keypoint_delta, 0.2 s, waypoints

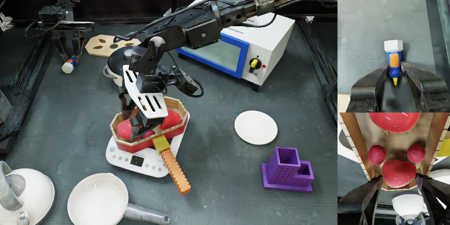R -94 487 362, -29 95 -13, 38 -1 -92, 50. L -303 544 652, -3 81 -59, -100 0 6, 18. Camera 559, -2 77 63, 100 2 0

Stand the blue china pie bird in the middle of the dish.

R499504500507501490498501510 L500500500513499500487499501
